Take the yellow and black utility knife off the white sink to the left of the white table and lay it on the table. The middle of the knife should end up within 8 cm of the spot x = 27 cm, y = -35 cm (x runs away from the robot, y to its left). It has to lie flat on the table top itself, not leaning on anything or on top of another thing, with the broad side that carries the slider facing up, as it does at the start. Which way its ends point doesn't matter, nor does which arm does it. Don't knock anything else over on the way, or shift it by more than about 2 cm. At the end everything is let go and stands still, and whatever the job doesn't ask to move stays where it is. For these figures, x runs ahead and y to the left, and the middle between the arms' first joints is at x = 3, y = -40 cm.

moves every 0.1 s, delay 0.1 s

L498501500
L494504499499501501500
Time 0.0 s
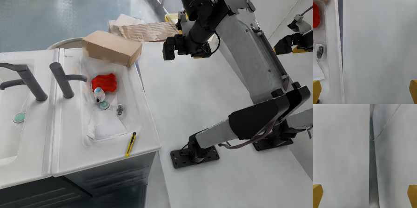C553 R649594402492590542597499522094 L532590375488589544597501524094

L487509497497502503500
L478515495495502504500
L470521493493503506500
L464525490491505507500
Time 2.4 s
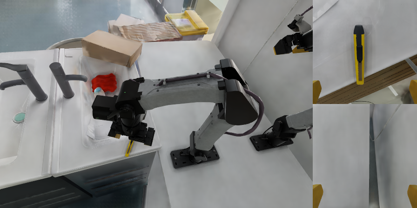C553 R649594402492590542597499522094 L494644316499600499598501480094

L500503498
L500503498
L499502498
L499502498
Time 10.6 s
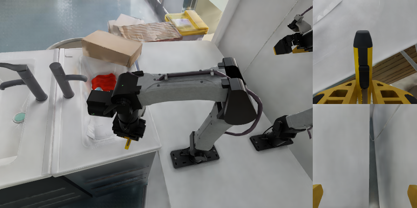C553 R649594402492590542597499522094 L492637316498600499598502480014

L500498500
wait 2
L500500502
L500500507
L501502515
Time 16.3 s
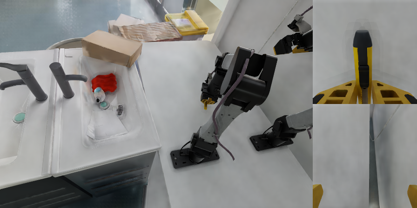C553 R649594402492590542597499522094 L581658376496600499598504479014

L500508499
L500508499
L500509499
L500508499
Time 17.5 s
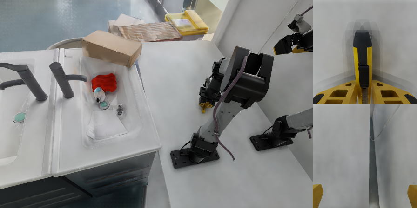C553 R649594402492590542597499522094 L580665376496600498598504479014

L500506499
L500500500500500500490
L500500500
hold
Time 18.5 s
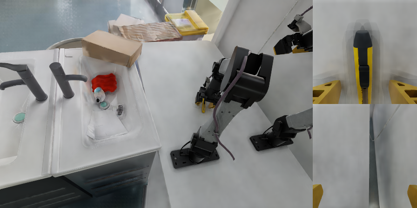C553 R649594402492590542597499522094 L581665376496600499598504479050

hold
L500490500
L500480500
L501463502
L504447510505500498500
L505440514508500497500
L505440514508500497500
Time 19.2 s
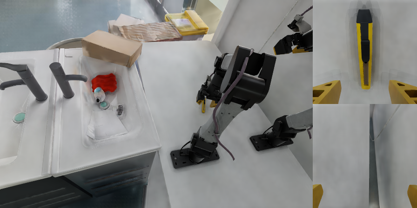C553 R649594402492590542597499522094 L580655374495600494598504479050

L503451511507500498500
L503460509506500498500
L502472507506500498500
L502479506506500498500
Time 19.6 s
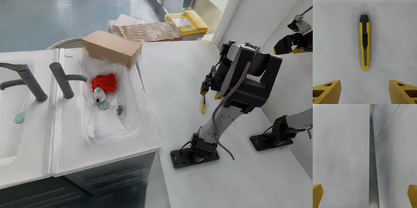C553 R649594402492590542597499522094 L581644376495600495598504479050

L501484505505500498500
L501485505505500499500
L501485505505500499500
L501485505505500499500
L501485505505500499500
L501485505505500499500
L500487504505500499500
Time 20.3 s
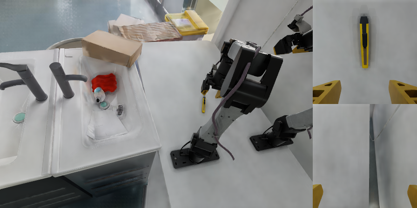C553 R649594402492590542597499522094 L581642377496600497598503479050

L500492502503500499500
L499497501
hold
hold
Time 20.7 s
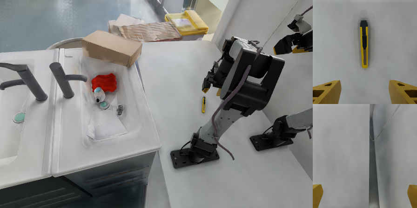C553 R649594402492590542597499522094 L581640377497600500598503479050

hold
hold
hold
hold
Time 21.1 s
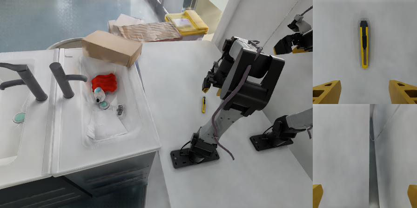C553 R649594402492590542597499522094 L581640377497600500598503479050

hold
hold
hold
hold
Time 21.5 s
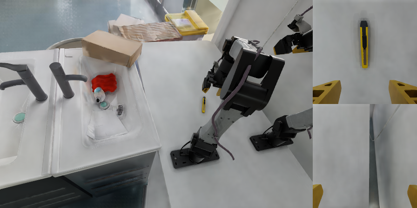C553 R649594402492590542597499522094 L581640377497600500598503479050

hold
hold
hold
hold
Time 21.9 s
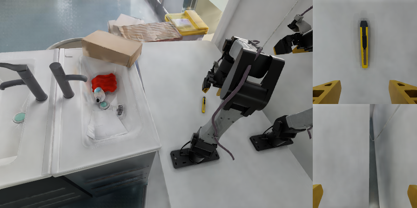C553 R649594402492590542597499522094 L581640377497600500598503479050

done
